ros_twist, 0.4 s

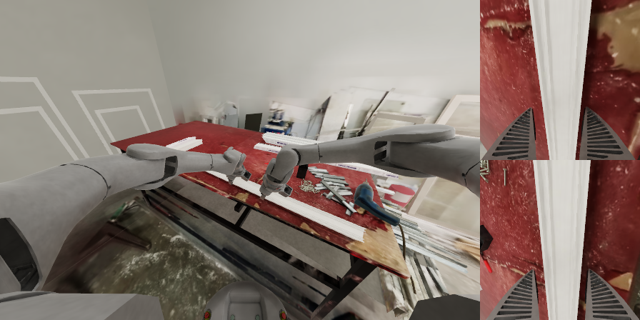R 488 -115 47, 57 0 -82, -71 50 -50, 80. L 619 70 46, 61 6 -79, -71 50 -50, 81. Base. Camera -105 26 595, 87 1 -49, 1 -100 0

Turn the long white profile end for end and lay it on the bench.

right_twist: {linear: {x: 0.011, y: 0.002, z: -0.018}, angular: {x: 0.00, y: 0.00, z: 0.00}}
right_gripper: {position: 0.071}
left_twist: {linear: {x: 0.013, y: 0.001, z: -0.018}, angular: {x: 0.00, y: 0.01, z: 0.00}}
left_gripper: {position: 0.070}
cmd_vel: {linear: {x: 0.000, y: 0.000}, angular: {z: 0.000}}
